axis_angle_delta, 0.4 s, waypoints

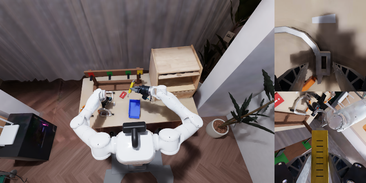R 467 2 336, 40 87 -29, -62 49 61, 30. L 492 292 20, 13 1 -99, -99 3 -13, 45. Camera -148 -15 1333, 50 -2 -87, -6 -100 -1

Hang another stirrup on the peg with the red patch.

right rotation: -0.26 0.34 -0.90 0.1; gripper: 0.0
left position: -0.1 0.0 -0.4; rotation: 0.05 0.95 0.30 0.2; gripper: 0.0
